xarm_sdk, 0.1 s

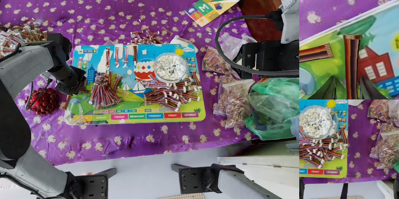R 278 -275 301, 46 2 -89, 1 -100 -1, 98. L 361 240 13, 1 -1 -100, 91 -42 1, 28. Camera 91 -6 612, 33 -5 -94, -6 -100 3
right.set_servo_cartesian([278.2, -274.6, 301.0, -179.2, -27.7, 0.1])
right.set_gripper_position(850)
left.set_servo_cartesian([361.4, 240.1, 13.5, 179.3, 0.6, 65.1])
left.set_gripper_position(245)

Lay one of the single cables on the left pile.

right.set_servo_cartesian([278.1, -274.3, 301.1, -179.1, -27.7, 0.2])
left.set_servo_cartesian([363.4, 241.1, 4.5, 178.9, 0.5, 65.0])
left.set_gripper_position(193)
